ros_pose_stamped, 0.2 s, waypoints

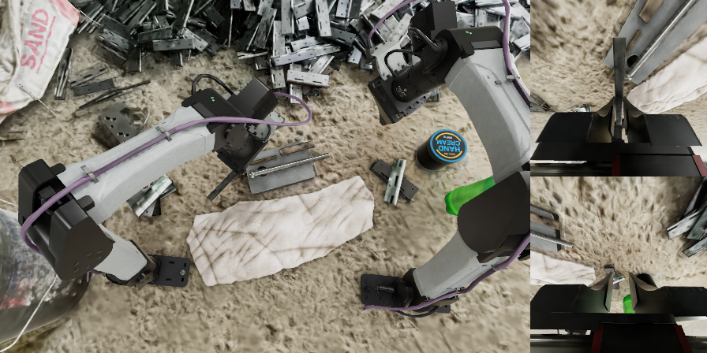R 396 -243 130, 21 18 -96, 64 -77 0, 31. L 256 101 96, 12 -9 -99, -60 -80 0, 15. Camera 57 -3 716, 28 6 -96, 8 -100 -4
right_pose: {position: {x: 0.3963, y: -0.2428, z: 0.1305}, orientation: {x: -0.931, y: -0.336, z: -0.131, w: 0.048}}
right_gripper: {position: 0.0313}
left_pose: {position: {x: 0.2557, y: 0.1007, z: 0.0965}, orientation: {x: 0.946, y: -0.316, z: 0.071, w: 0.024}}
left_gripper: {position: 0.0147}

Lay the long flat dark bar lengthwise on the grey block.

right_pose: {position: {x: 0.3959, y: -0.2426, z: 0.1303}, orientation: {x: -0.931, y: -0.336, z: -0.130, w: 0.049}}
right_gripper: {position: 0.0310}
left_pose: {position: {x: 0.2437, y: 0.0222, z: 0.1018}, orientation: {x: 0.838, y: -0.539, z: 0.065, w: 0.055}}
left_gripper: {position: 0.0000}
